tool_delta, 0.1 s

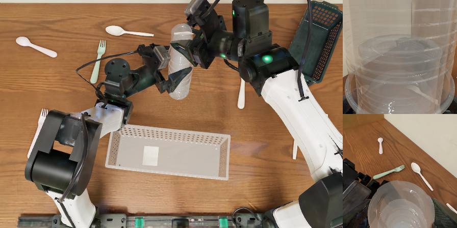R 29 594 399, -77 44 47, 52 1 85, 54. L 31 699 397, 87 1 50, 50 -1 -87, 72. Camera 904, 1 94 33, 100 -1 0

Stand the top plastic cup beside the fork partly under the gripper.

R532500485499503498499 L499500499500500500499
